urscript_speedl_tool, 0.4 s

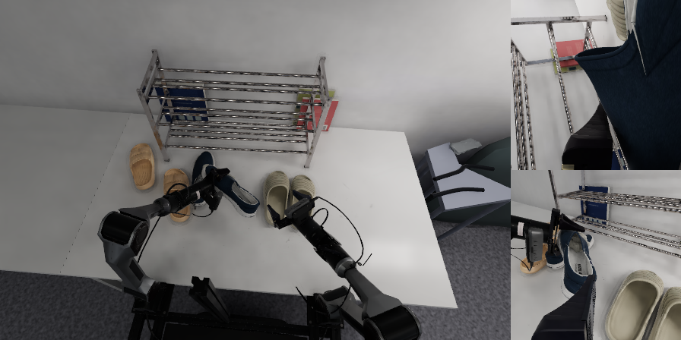R 106 830 414, -52 28 80, 84 -1 55, 99. L -106 904 546, 67 35 65, -30 93 -19, 67. Camera 1042, 1 84 54, 100 -2 0

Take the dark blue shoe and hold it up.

speedl(in_tool([0.000, 0.000, 0.000, 0.00, 0.00, 0.00]), a=5) # right
rq_move(1) # right
speedl(in_tool([0.040, -0.043, 0.000, 0.22, 0.22, 0.43]), a=5) # left
rq_move(185) # left
